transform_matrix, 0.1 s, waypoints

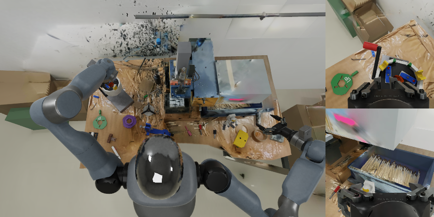R 294 -572 282, 70 40 -60, 49 -87 -2, 103. L 536 351 272, 22 30 -93, 85 -53 3, 19. Camera -16 -15 1283, 36 1 -93, -1 -100 -1
right matrix: 0.530 0.485 0.695 0.294 0.280 -0.874 0.396 -0.572 0.800 -0.015 -0.600 0.282; gripper: 0.103
left matrix: 0.483 0.847 0.222 0.536 0.792 -0.531 0.300 0.351 0.372 0.031 -0.928 0.272; gripper: 0.019

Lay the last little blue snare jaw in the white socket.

left matrix: 0.491 0.843 0.219 0.531 0.789 -0.537 0.300 0.361 0.371 0.026 -0.928 0.277; gripper: 0.060
